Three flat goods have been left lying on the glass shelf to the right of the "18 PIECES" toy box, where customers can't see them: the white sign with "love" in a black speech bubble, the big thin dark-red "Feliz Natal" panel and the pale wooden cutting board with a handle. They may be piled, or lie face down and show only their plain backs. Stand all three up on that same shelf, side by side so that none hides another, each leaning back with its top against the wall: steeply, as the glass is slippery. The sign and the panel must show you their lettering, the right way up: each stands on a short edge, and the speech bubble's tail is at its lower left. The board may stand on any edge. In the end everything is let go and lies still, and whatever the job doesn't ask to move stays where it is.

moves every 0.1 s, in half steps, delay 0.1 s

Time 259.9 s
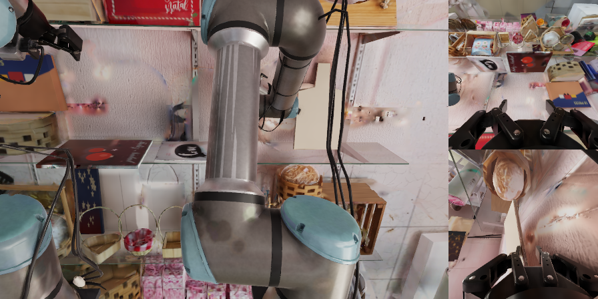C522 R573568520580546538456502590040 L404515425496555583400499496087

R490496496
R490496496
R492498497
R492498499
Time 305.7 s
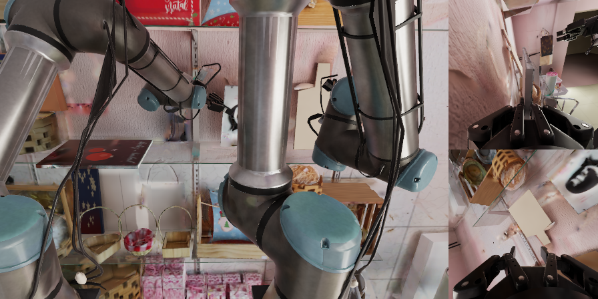C522 R592542456536521591424450542062 L510568508587550504497512401013

L500498502496492499514
L499498504492484499514
L498498510488474498526
L500498512484468498526
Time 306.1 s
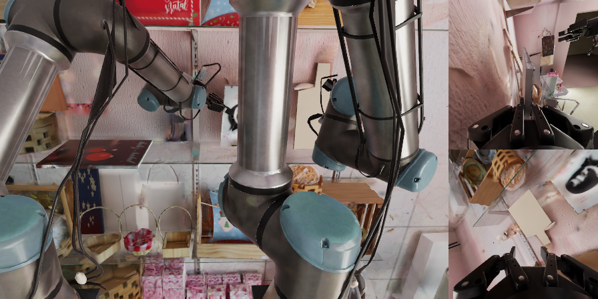C522 R592542456536521591424450542062 L510568509586550505500511401014

L499498520484458498527
L500498528486452496516
L498496536488444496511
L498496540490440496507
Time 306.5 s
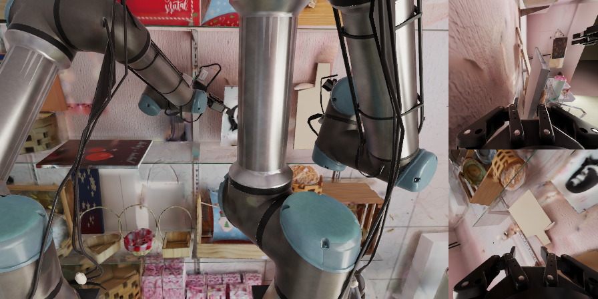C522 R592542456536521591424450542062 L510568511585550516516504401040

L497496544492438497506
L495496544492438497505
L495496534494452497500
L486494522496462497500
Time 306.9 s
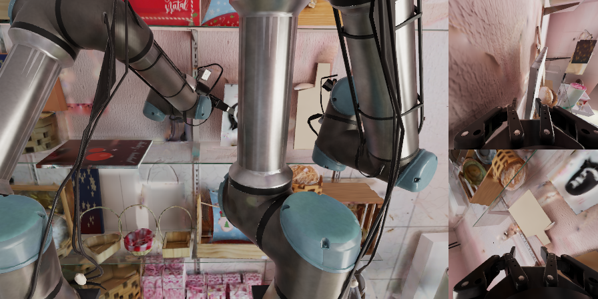C522 R592542456536521591424450542062 L510568516579550535540500409046

L480496513498472498500
L475496506498478498500
L477496502500484498500
L478496501500486500500
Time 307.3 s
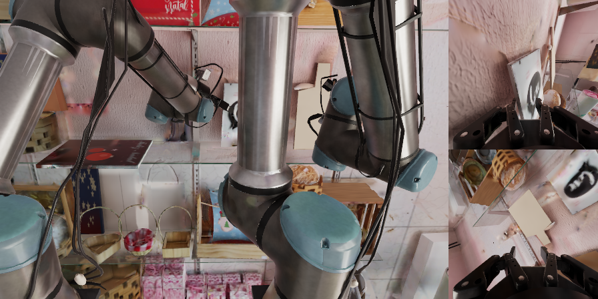C522 R592542456536521591424450542062 L507568519574550545553499415047

L478496499500490500500
L478496499500490500500
L480498497500492500500
L480498497500492500500
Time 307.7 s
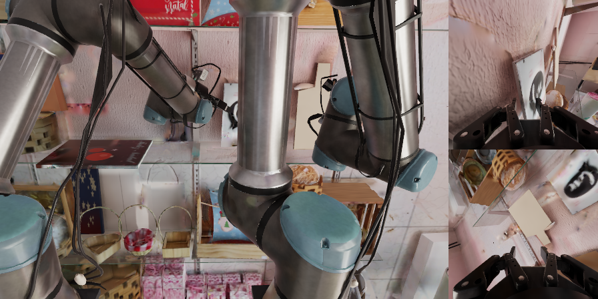C522 R592542456536521591424450542062 L505568519572550549557499418047

L480498499500494500500
L482498497
L484498498500494500500
L486498498
